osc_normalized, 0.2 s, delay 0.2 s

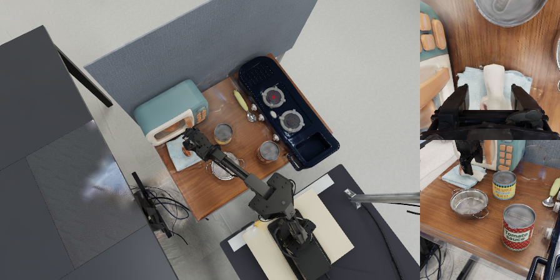R 412 129 57, 15 3 -99, -99 0 -15, 48. Camera 216 176 889, 21 -12 -97, -50 -87 0

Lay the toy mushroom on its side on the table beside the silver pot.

[0.003, -0.001, -0.017, 0.002, 0.003, 0.000, -0.76]
